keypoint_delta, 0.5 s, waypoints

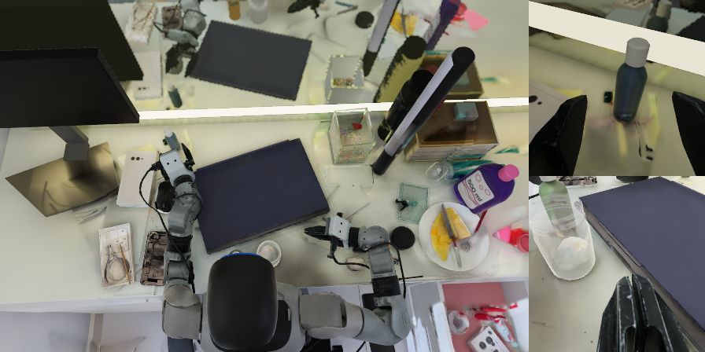R 108 955 215, -92 35 20, 22 1 98, 0. L -261 945 439, -38 23 90, 91 -7 40, 57. Camera 1036, -1 93 36, 100 1 0

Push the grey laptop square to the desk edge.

R557520563522523552532524548 L462485434551603438653592503
